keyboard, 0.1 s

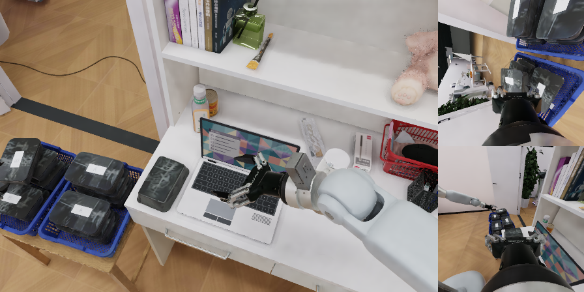R 9 699 401, -74 50 45, 52 0 86, 102. L -696 974 562, -1 59 81, 3 81 -59, 75. Camera 1003, 0 82 57, 100 0 0

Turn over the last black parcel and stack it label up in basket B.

L> d7 r10 s5 q1 l3 z26
